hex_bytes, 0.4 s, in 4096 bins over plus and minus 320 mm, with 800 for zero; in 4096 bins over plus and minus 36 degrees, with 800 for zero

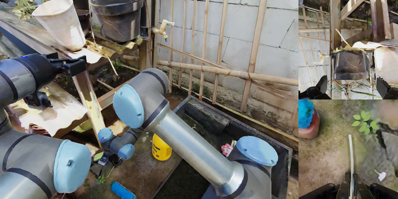R -217 945 474, 1 100 0, -90 1 43, 8. L -235 203 435, 18 19 97, -98 -5 19, 88. Camera 961, 0 65 76, 100 0 0

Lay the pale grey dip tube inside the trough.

7FF8057B27F97FF7FFFFD800800800800800800000
